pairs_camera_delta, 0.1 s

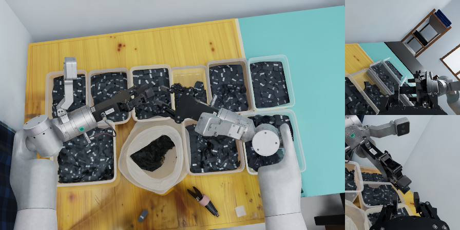R -20 -44 878, -91 -38 16, 34 -91 -24, 29. L -65 -57 879, 89 -42 16, 32 34 -88, 31. Camera 1020, 0 -29 -96

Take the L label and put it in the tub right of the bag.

R: position x=-1 y=+0 z=+0 rotation rx=+0.0 ry=-0.1 rz=+0.1 grip=-1 | L: position x=+0 y=-2 z=-3 rotation rx=+0.4 ry=+0.1 rz=+0.0 grip=-7
